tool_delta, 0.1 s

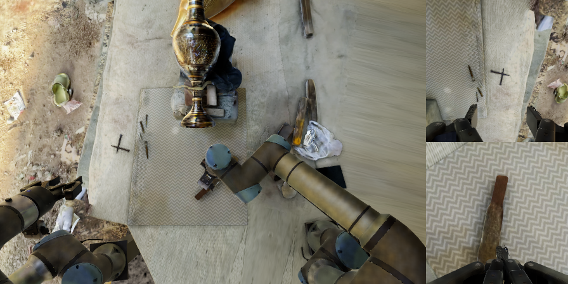R 5 972 58, -4 99 -10, -82 2 58, 0. L -443 717 22, 1 90 43, -100 0 3, 65. Camera 1104, 0 98 19, 100 0 0

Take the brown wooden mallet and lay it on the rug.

R494497501500499502540 L500500500500500500500
